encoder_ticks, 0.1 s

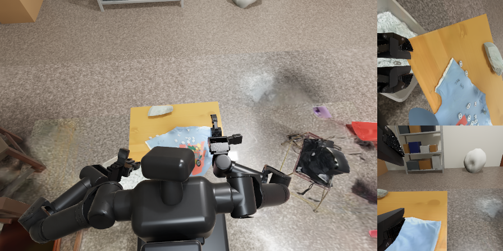R joints -16 -49 56 -129 -125 -64 -28, 499 -212 153, 88 0 -48, -48 0 -88, 82. L joints 27 67 -8 -131 63 34 20, 325 249 37, 55 -25 -80, -42 -91 0, 14. Camera -148 -49 1318, 48 -2 -88, -6 -100 -1
1867,1492,2688,580,625,1318,1729,82,2360,2816,1953,553,2763,2435,2279,14

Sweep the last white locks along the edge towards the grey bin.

1867,1492,2688,580,625,1318,1729,82,2386,2813,1988,539,2764,2450,2274,16
